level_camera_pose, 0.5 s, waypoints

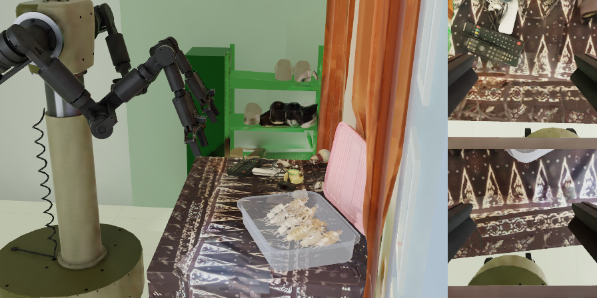R -73 617 1666, 33 94 -7, -21 0 -98, 78. L -28 615 2027, 51 86 -5, -8 0 -100, 78. Base. Camera 864, 0 34 94, 100 0 0
R482654666533594493479500402078 L493654757551586495492500400078 B500500500

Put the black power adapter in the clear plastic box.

B523509500
